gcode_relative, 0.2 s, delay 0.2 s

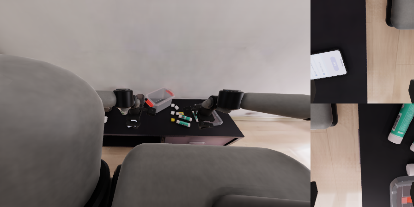R 352 -184 187, 2 -1 -100, 100 -2 2, 90. L 347 176 181, 1 0 -100, -100 1 -1, 89. Base. Camera 61 60 623, 70 2 -72, 4 -100 0

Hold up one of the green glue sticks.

T1 G91 G1 X0.0 Y0.0 Z0.0 A0.0 B0.0 C0.0 S89.4
T2 G91 G1 X0.0 Y0.0 Z0.0 A0.0 B0.0 C0.0 S88.9
M100 (base) 10.0 -0.3 -0.2
